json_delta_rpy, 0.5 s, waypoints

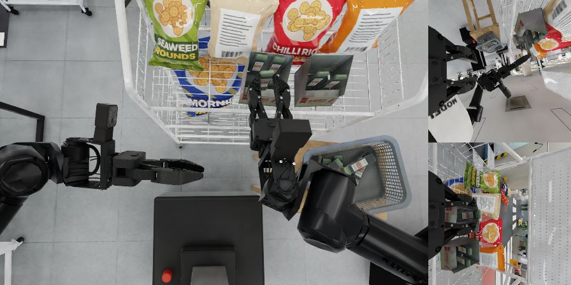R 496 -130 186, 95 -5 -32, -5 -100 1, 29. L 293 23 194, -10 -100 1, -27 4 96, 43. Camera 300 6 697, 11 -3 -99, -2 -100 3

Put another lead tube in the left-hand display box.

{"right": {"position": {"x": 37.0, "y": -3.9, "z": -15.5}, "rotation": {"roll": 4.7, "pitch": 0.3, "yaw": -9.0}, "grip": 0.20}, "left": {"position": {"x": 0.2, "y": 0.0, "z": 0.2}, "rotation": {"roll": 0.0, "pitch": 0.1, "yaw": 0.0}}}
